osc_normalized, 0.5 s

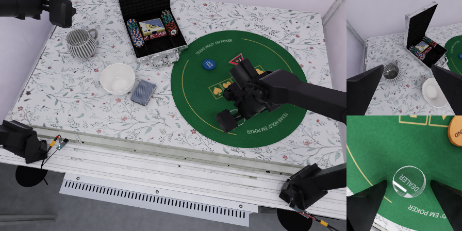R 214 -226 19, 10 9 -99, 64 -77 0, 78. L 340 321 275, 74 -18 -64, -24 -97 0, 86. Camera -112 -67 694, 40 7 -91, 16 -99 -1

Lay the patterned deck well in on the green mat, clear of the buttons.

[0.114, 0.353, 0.331, 0.101, -0.116, 0.204, -0.82, 0.000, 0.000, 0.000, 0.000, 0.000, 0.000, -1.00]
